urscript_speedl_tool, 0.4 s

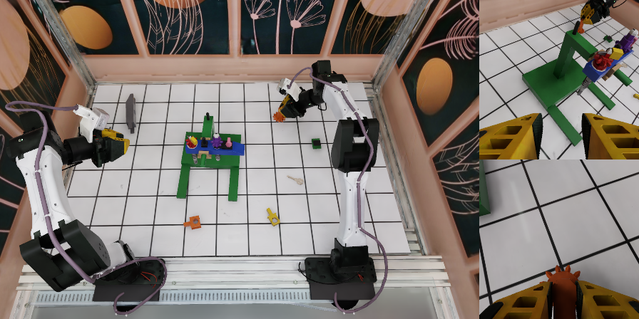R 158 877 707, -67 71 22, 33 2 94, 17. L -299 684 445, 69 47 55, 70 -25 -67, 29. Camera 967, 1 87 49, 100 -1 0

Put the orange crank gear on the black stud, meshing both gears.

speedl(in_tool([0.158, -0.078, -0.012, 0.02, -0.01, 0.00]), a=5) # right
rq_move(255) # right
speedl(in_tool([0.000, 0.000, 0.000, 0.00, 0.00, 0.00]), a=5) # left
rq_move(175) # left
